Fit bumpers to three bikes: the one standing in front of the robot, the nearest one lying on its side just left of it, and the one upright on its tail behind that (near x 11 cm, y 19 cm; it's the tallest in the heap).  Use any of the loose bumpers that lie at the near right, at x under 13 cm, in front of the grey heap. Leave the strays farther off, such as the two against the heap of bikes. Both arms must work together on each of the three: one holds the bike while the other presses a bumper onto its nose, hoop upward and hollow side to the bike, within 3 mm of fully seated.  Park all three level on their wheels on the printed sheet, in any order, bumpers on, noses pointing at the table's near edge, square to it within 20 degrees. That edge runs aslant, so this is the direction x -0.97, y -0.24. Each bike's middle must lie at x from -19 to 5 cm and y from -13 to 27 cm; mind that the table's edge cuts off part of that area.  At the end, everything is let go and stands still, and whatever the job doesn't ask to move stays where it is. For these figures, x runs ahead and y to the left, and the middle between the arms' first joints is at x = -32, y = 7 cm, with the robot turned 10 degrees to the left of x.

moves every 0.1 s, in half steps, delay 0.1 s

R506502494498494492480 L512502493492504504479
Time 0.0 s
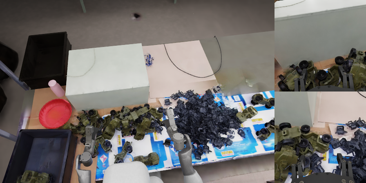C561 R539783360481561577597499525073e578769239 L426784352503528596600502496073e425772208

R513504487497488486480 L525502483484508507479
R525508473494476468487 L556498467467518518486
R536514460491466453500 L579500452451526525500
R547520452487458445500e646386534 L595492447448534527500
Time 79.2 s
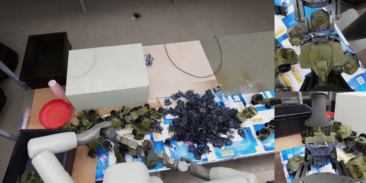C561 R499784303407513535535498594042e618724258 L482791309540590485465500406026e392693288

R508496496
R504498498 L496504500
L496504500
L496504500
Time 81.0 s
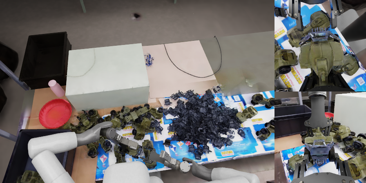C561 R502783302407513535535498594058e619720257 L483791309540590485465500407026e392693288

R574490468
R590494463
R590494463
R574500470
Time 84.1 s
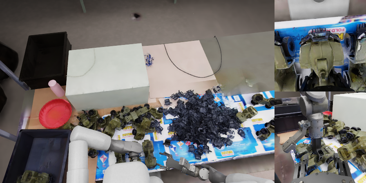C561 R526780293407513535535498594058e622703251 L492826301499600499401499486026e429709305

L502492498500500500516
L502486498e484512497
L504458500e474498497
L504434496
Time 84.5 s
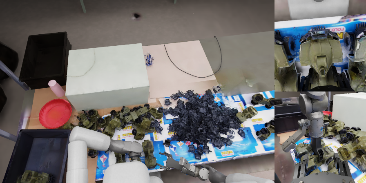C561 R526780293407513535535498594058e622703251 L492824301499600499401499486043e427710304

L506416500
L504410502
L504428502
L504448504
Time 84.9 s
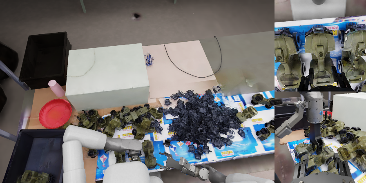C561 R526780293407513535535498594058e622703251 L492808301499600499401499486043e422703304

L502476502
L504492500e504486500
L502498498e504490500
hold
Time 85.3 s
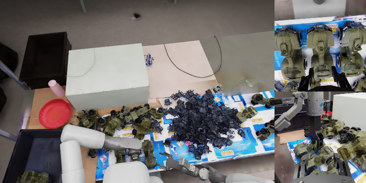C561 R526780293407513535535498594058e622703251 L492804301500600499401499486043e421699303

hold
hold
hold
hold
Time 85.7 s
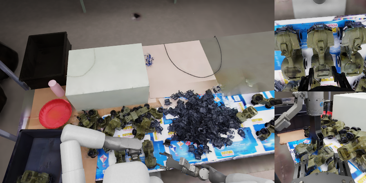C561 R526780293407513535535498594058e622703251 L492804301500600499401499486043e421699303

hold
hold
hold
hold
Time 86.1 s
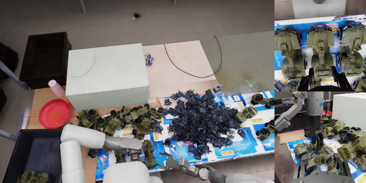C561 R526780293407513535535498594058e622703251 L492804301500600499401500486043e422699303

hold
hold
hold
hold
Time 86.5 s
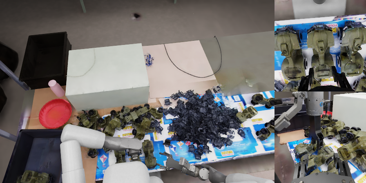C561 R526780293407513535535498594058e622703251 L492804301500600499401500486043e422699303

done
